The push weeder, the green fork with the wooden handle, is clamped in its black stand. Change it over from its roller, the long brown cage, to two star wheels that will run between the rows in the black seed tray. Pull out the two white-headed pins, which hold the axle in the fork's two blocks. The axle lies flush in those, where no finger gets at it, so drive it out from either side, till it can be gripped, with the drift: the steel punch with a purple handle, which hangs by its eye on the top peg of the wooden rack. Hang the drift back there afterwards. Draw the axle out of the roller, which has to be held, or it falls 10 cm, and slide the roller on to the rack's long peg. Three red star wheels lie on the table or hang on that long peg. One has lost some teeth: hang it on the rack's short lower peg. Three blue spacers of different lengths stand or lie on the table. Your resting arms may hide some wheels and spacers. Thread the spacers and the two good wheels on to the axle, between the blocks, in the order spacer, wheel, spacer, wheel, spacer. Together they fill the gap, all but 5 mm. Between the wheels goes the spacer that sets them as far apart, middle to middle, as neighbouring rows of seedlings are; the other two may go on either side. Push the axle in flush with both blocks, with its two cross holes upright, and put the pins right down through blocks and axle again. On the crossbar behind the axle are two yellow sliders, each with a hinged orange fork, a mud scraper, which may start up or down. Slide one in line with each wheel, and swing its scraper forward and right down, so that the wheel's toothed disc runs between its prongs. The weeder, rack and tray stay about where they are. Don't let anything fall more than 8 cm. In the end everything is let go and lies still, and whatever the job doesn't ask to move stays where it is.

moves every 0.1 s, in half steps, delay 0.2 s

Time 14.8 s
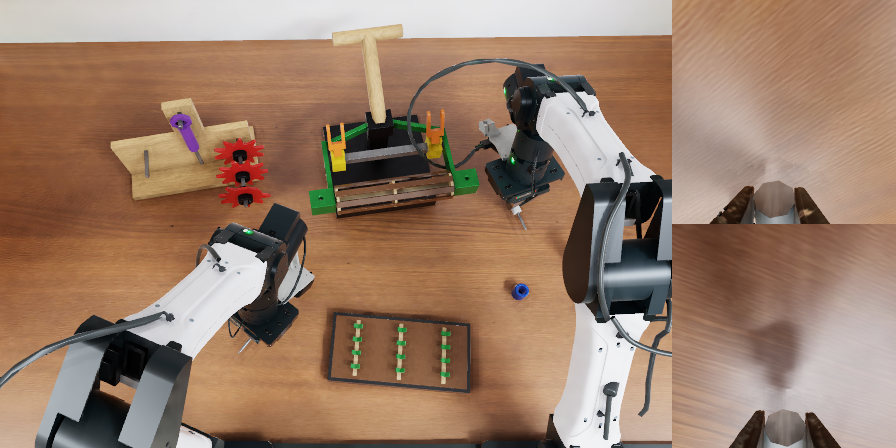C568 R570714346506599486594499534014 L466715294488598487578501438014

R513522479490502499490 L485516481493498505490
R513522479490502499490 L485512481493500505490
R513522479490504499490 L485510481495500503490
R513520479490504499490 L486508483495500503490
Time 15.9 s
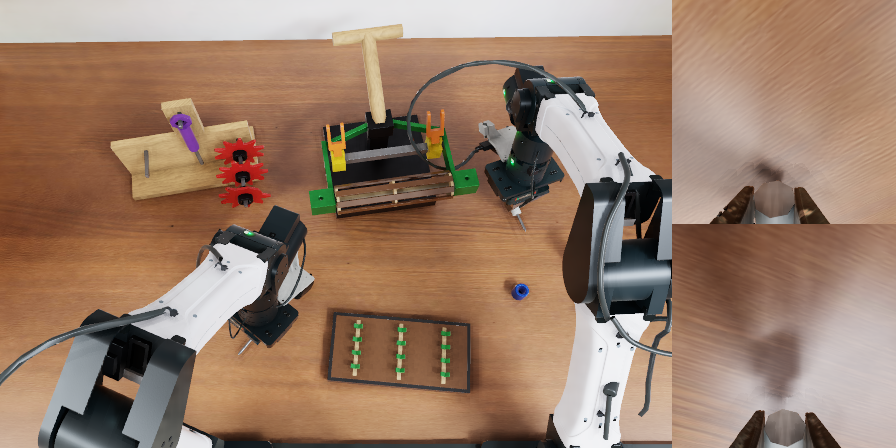C568 R571714346506599485594500534014 L466716294488598486578501438014

R509516484493502499490 L488506484496498505490
R507516485493502499490 L486506483496498505490
R507514485493502499490 L486506483496498505490
R507514485493502499490 L486506483496498505490
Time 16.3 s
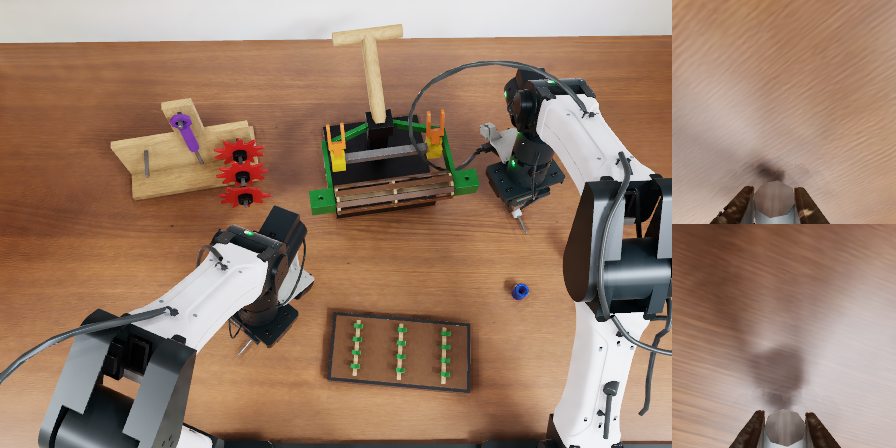C568 R571715345506599484594500534014 L466717294488598486578501438014

R507514485493502499490 L486506483496498505490
R507512485493502499490 L486506483496498505490
R507514485493502499490 L489502488
R508512488 L494500495
R505510488 L496498499
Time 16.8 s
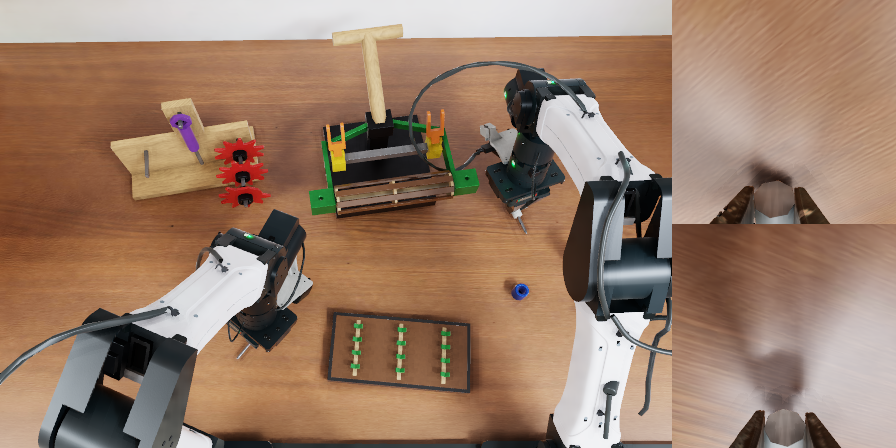C568 R571716345506599484594500534014 L465717292487598484578500438014

R505510488 L496498499
R506510490 L496498499
R505510488 L496498499
R506508490 L496498499
R506508490 L497498497
R506508490
R505510491
R505508491
R506508490
R505508491
R505508491 L500498503500500500523
R505508491 L500498503500500500523
R505508491 L500498503500500500517
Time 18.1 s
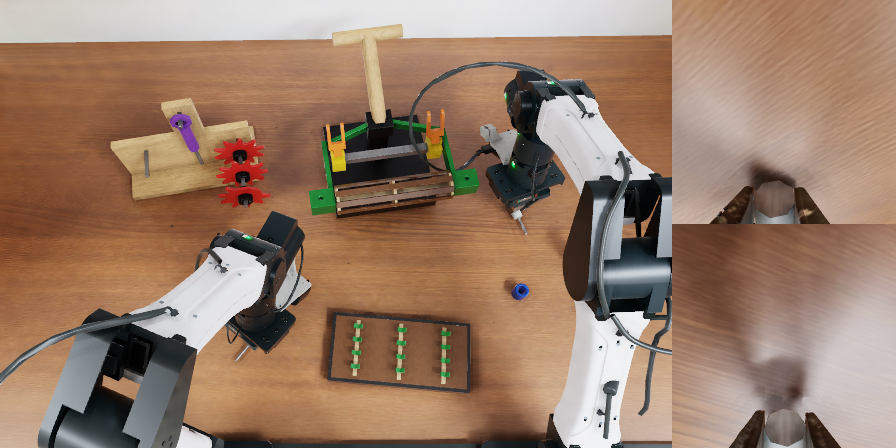C568 R571716345506598483594500534014 L465718291487598484578500438016

R505508491
R505508491
R504506493
R501502496 L500490503
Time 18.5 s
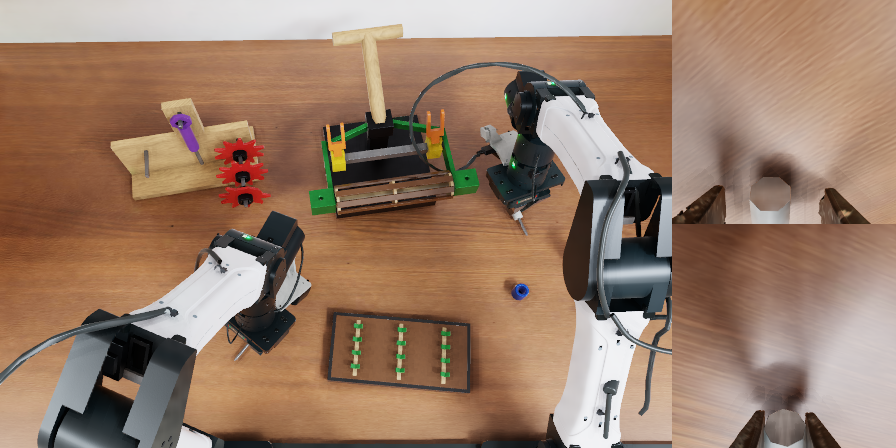C568 R572716345506598483594500533014 L465718292487598484578500438036

L500482503
L502458507
L507436514505500497500
L506424532512498495500
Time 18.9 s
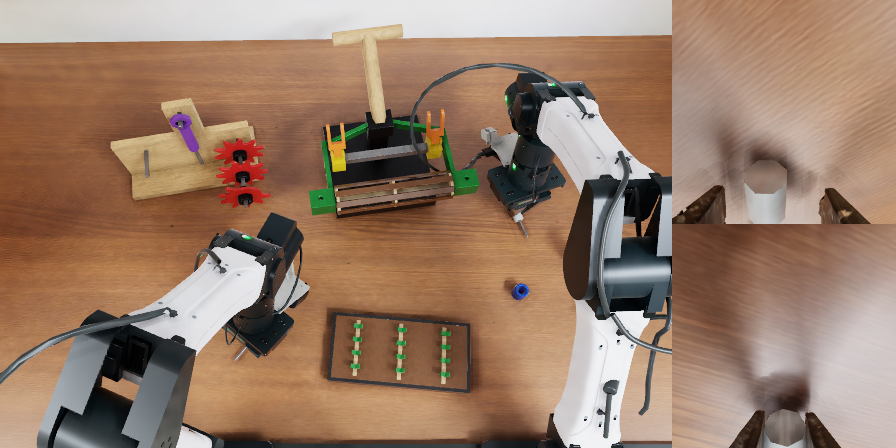C568 R572717344506598482594500533014 L464716289486597481579499438036

L500424543518496495500
L486436559525492493500
L474446573529488491500
L476460564524492494500
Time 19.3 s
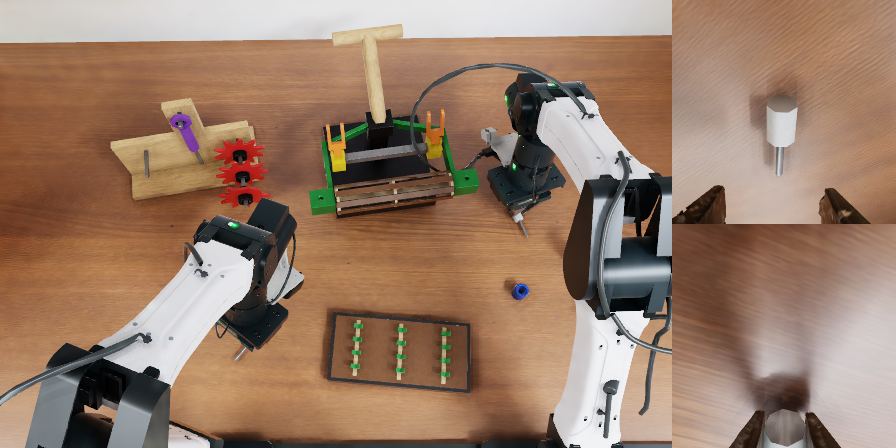C568 R572717344506598482594500533014 L463705292487598484580501440036

L475464566525492495500
L471466576529492494500
L473466574529492494500
L471464576532492494500
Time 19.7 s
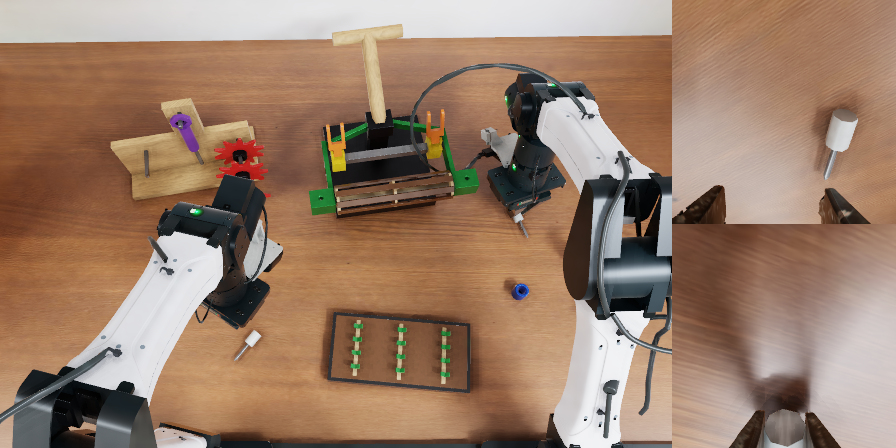C568 R572717344506598482594500533014 L457700300491599494586505449036

L469464579532492494500
L467462577532492494500
L467460580533492492500
L466458582533490492500
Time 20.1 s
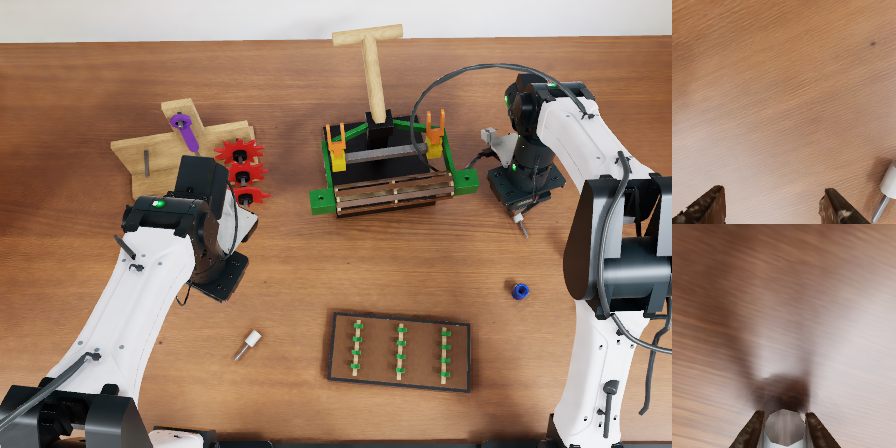C568 R572717344506598482594500533014 L451697311493599508590510458036

L474460573529492491500
L478462574530492489500
L479464579532490488500
L484470571529492488500
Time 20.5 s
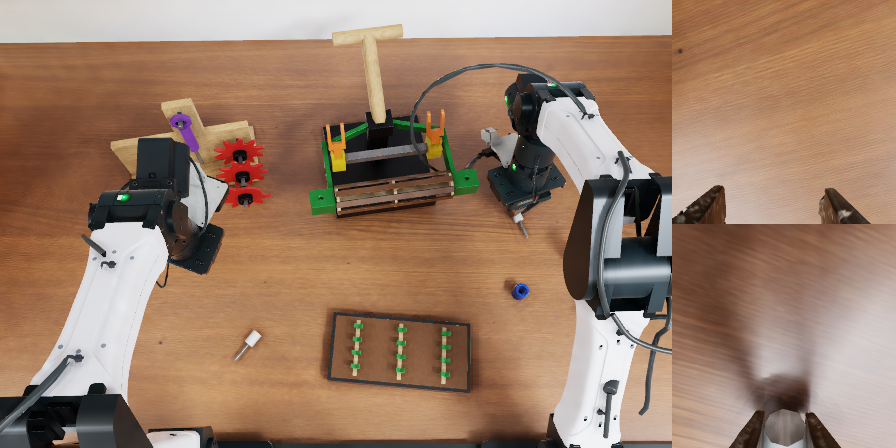C568 R572717344506598482594500533014 L443692321493597524594515468036

L490476566529490488500
L499484562532488485500
L505490558536482483500
L513504543533478481500
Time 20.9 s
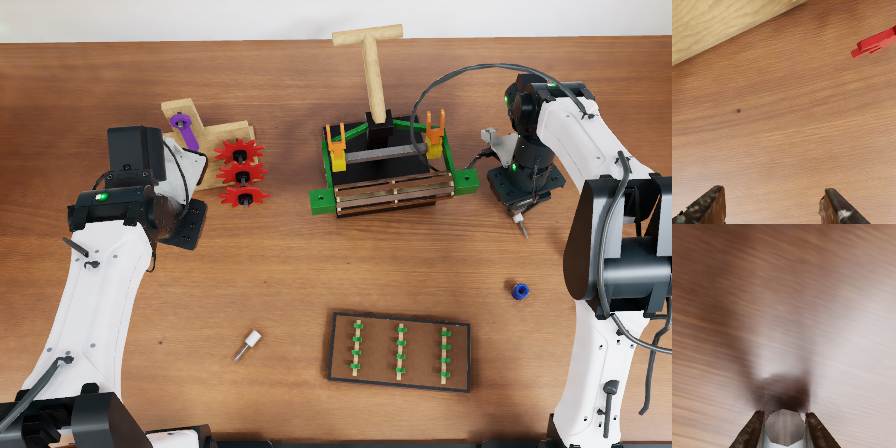C568 R572717344506598482594500533014 L439687332493591541596518478036

L518508529531478479500
L520502528534478479500
L520498528536478481500
L523502528536476481500
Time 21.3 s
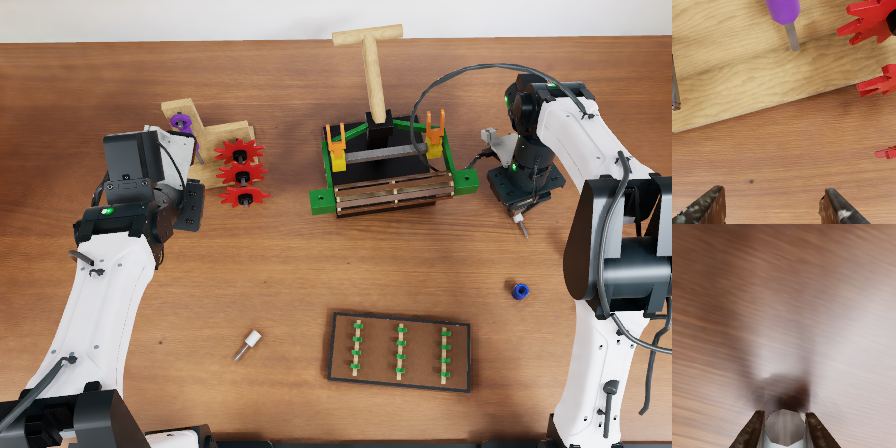C568 R572717344506598482594500533014 L438687341491580559599516493036

L523504528533476484500
L519506527530476484500
L512506516518482489500
L507514514508488491500
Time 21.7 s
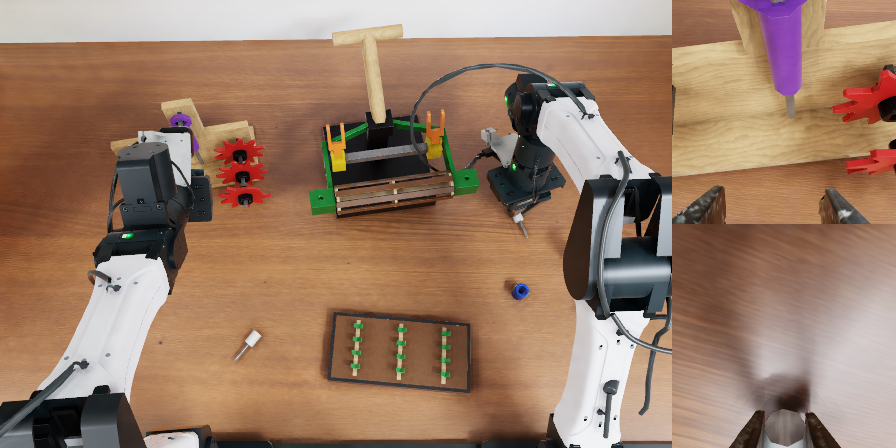C568 R572717344506598482594500533014 L440686347489565575599508507036

L507518517505492494500
L509520521505494494500
L511528515501496496500
L511528512500498497500
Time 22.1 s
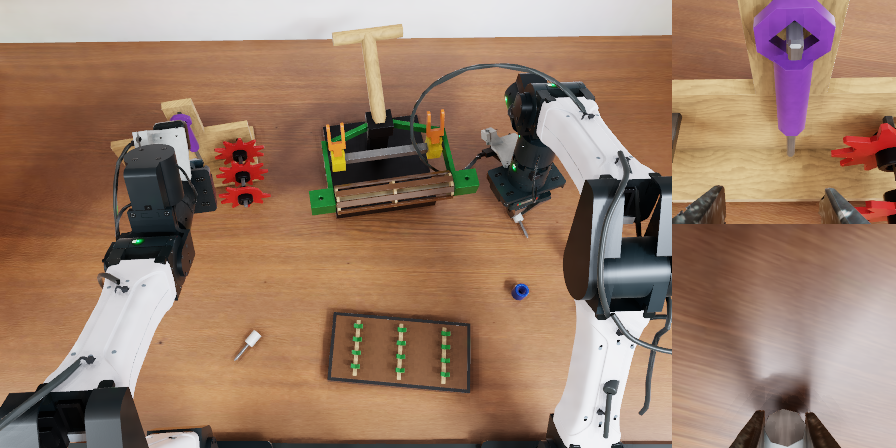C568 R572717344506598482594500533014 L439684351486557581599502516036

L511526512
L511526515
L511524515
L512516513
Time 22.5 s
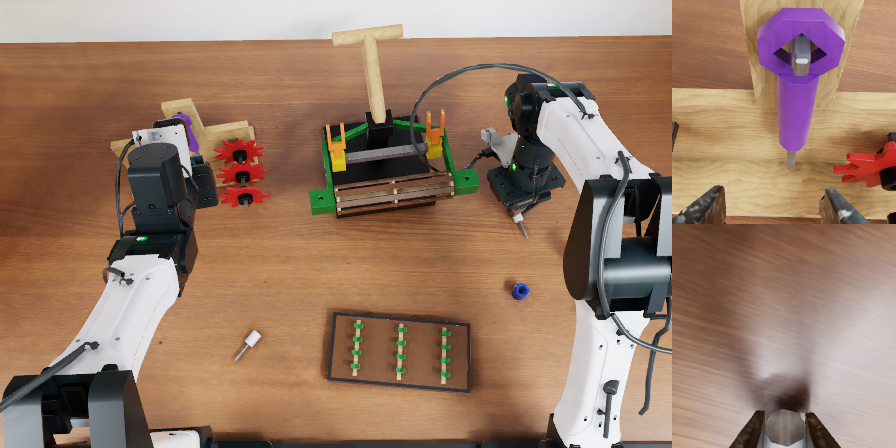C568 R572717344506598482594500533014 L439685353485556581598501518036

L512506513
L512502513
L512502513
L512502513
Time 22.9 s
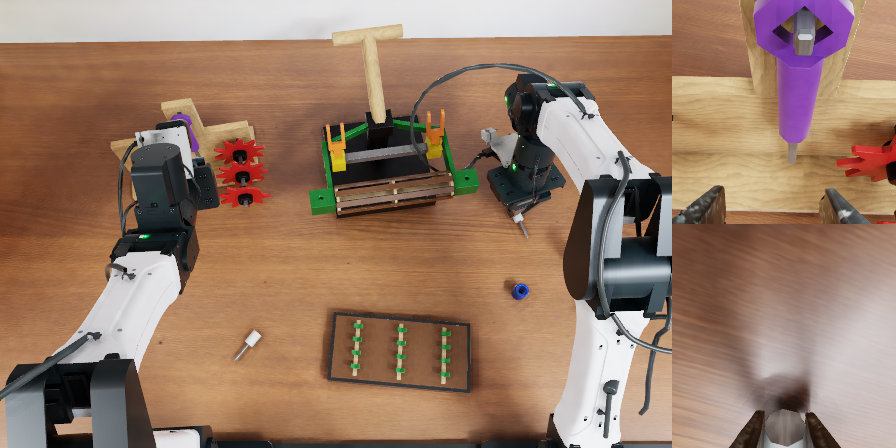C568 R572717344506598482594500533014 L439687353485558580598502518036

L514502512
L509500511
L505494510
L503494508
L503494508
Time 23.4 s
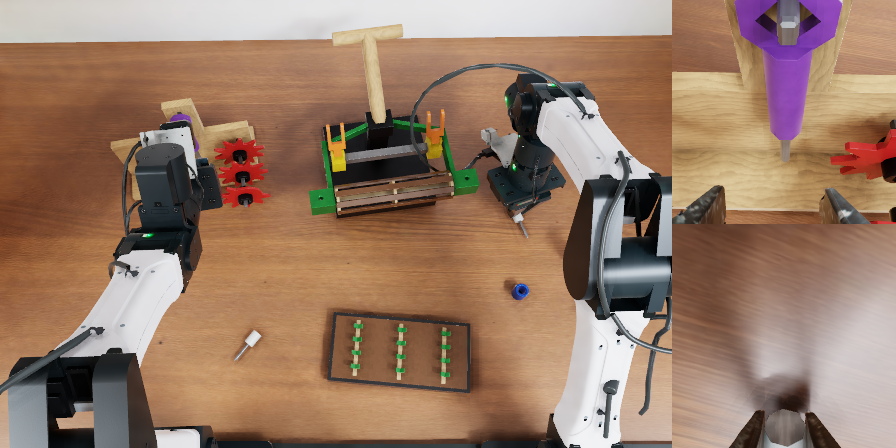C568 R572717344506598482594500533014 L440689353485558580599502517036

L503494508
L503494508
L503494508
L503494508
L503494508
L505492507
L502494504
L500496503
L500496503
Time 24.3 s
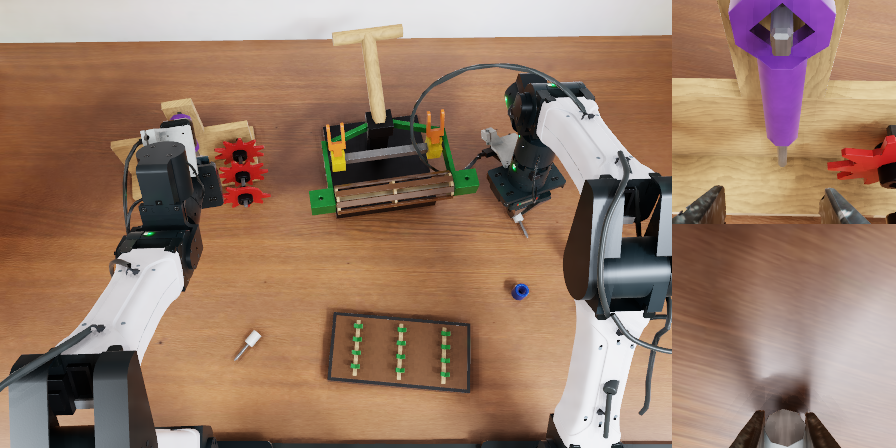C568 R572717344506598482594500533014 L440688354486558580599501517036

hold
L500496503
hold
hold
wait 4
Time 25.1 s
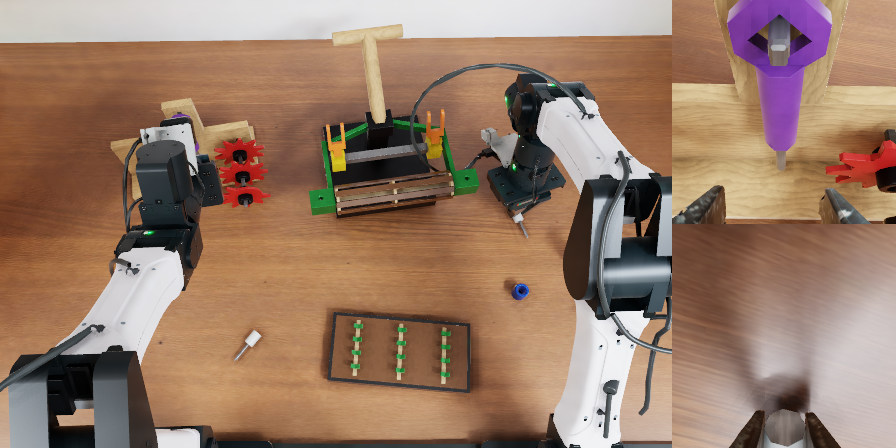C568 R572717344506598482594500533014 L440688354486557581599501517036

L499502507
L497504513501498498500
L493506526
L494506532
L491504532
L490504526
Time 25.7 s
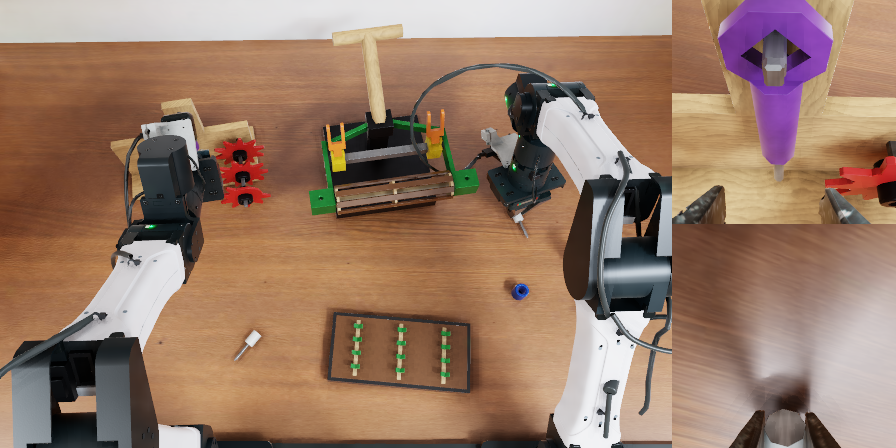C568 R572717344506598482594500533014 L440689357486557581599501517036

L492502522
L493502518
L493502518
L493502515
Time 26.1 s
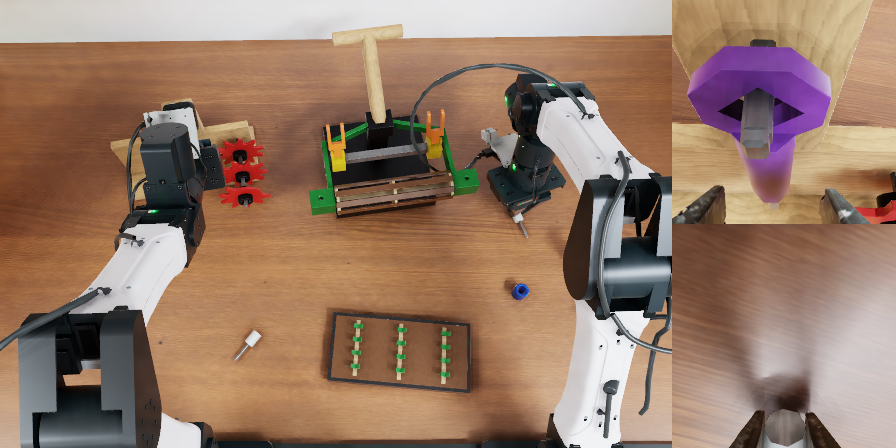C568 R572717344506598482594500533014 L440689362486557581599501517036

L492504512
L492504512
L492502509
L493500505
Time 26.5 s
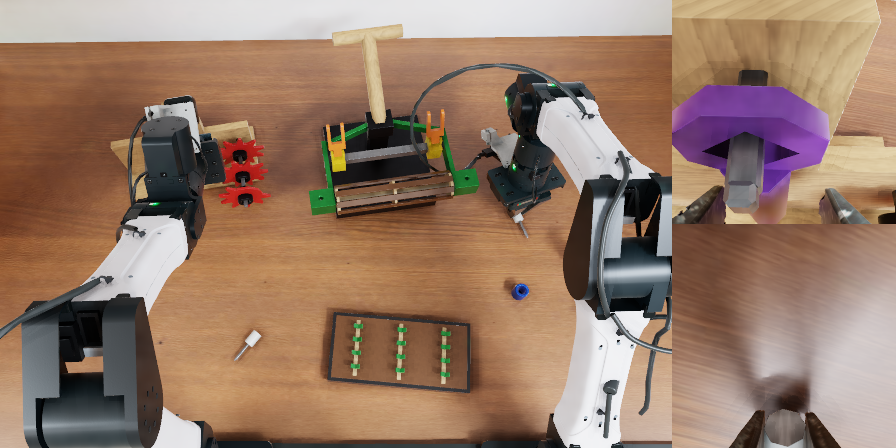C568 R572717344506598482594500533014 L440690365486557581599501517036

L492500501
L492500501
L492500501
L492500501
L492500501
L492500501
L493500499
L496500499
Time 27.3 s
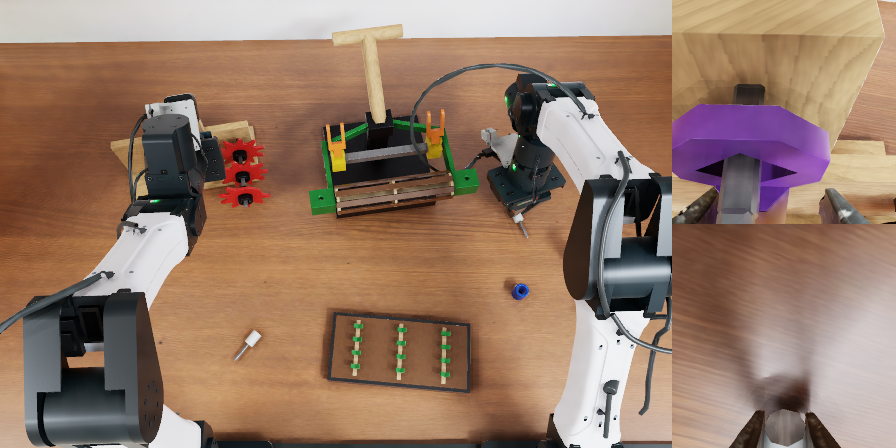C568 R572717344506598482594500533014 L440690365485557581598501517036

hold
hold
hold
R502500501500500500523 L500500500500502500493
R502500501500500500523 L500500500500502500493
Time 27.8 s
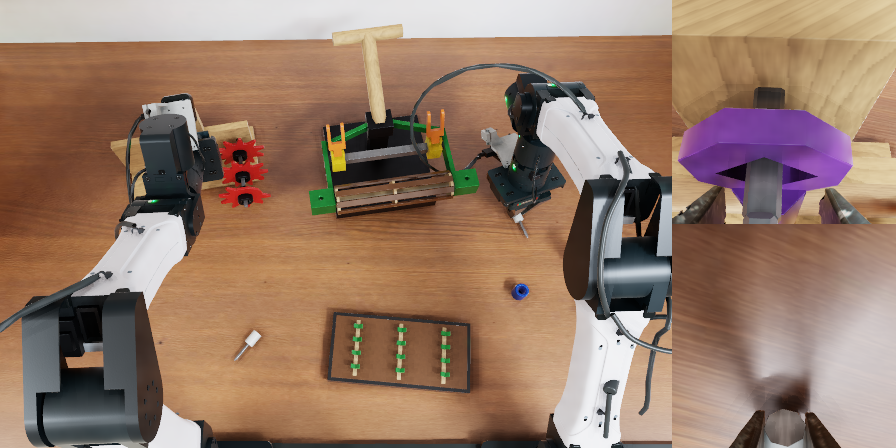C568 R572717344506598482594500533014 L439690365485557581598501518036

R500500500500500500517 L500500500500502500486
L503500500500502500486
L503500500500502500486
L503500500500502500489
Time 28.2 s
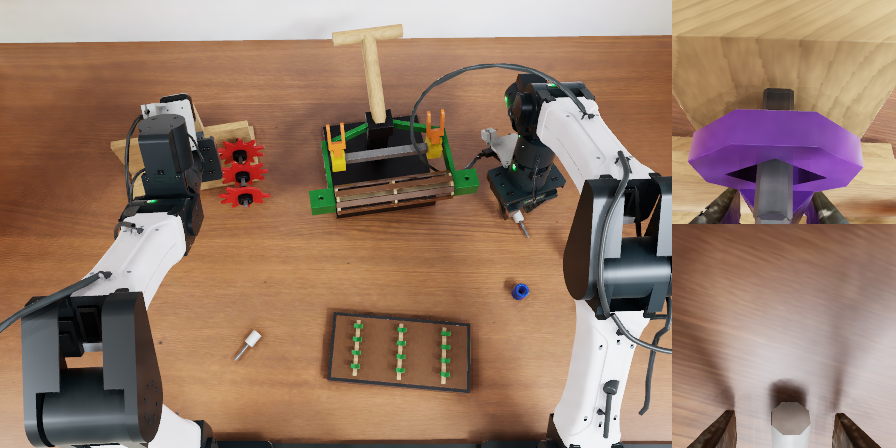C568 R572717344506598482594500533036 L438690365485557581598501518021

L500502500499500502490
L500500500500500503494
L500500500500500503494
R500492500 L500500500499500502494
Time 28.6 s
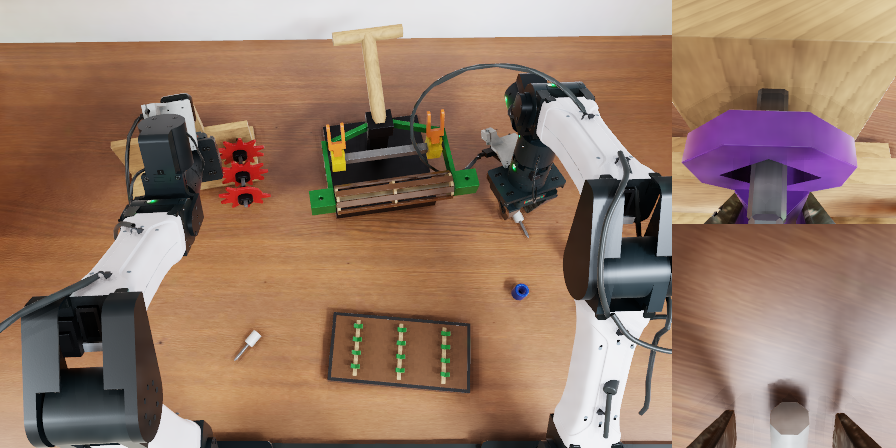C568 R572717344506598482594500533036 L439690365485557581598500518017

R500482500
R502456501502500501510 L500496497
R501430508506500500510 L501494496
R501414520514494499505 L505492486
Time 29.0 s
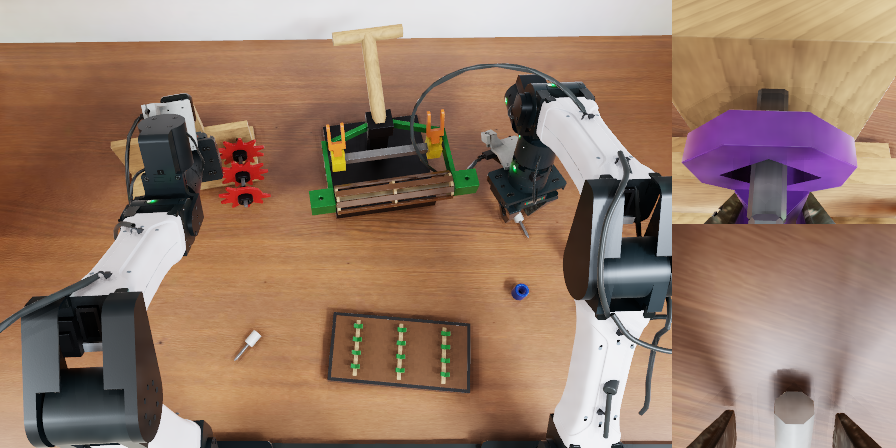C568 R572716342506597478594501533039 L439690365485557581598500518017

R502404525521488500500 L508492478
R504410522528476498500 L509492465
R506420521532466496500 L512494452
R511434512534458495500 L510494443500502500490
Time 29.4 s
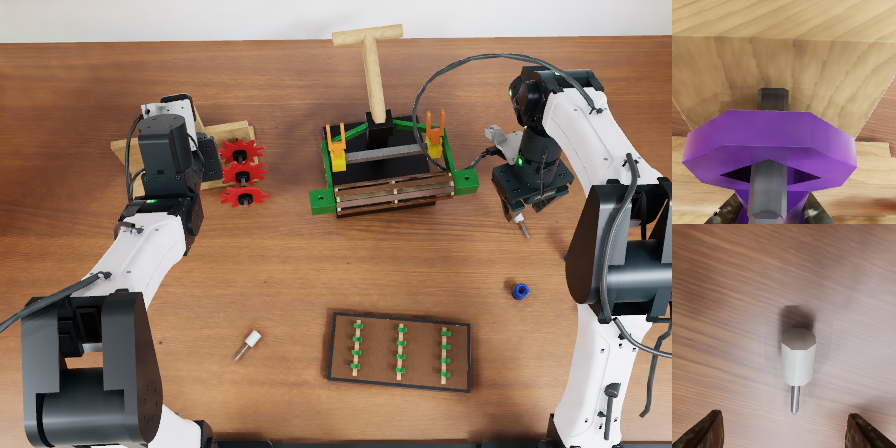C568 R572708341507597478594501534046 L439690365485557581598500518017

R514450505532454494500 L509496438500500497490
R518456497529450491500 L495498432501500490490
R520456496529450491500 L484502427500498482490
R518454497528450490500 L468502421502498470490
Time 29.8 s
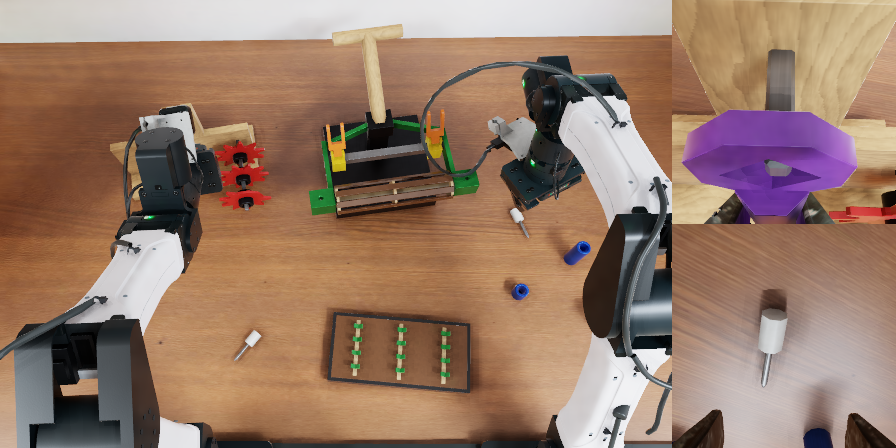C568 R574701342511599496587493549046 L439689359486557581599500517017

R520456499528450490500 L464502416503498460490
R516464500521462491500 L483502435502502464490
R515464498521460491500 L502502443504506461490
R516464500523458491500 L509504444504506456490
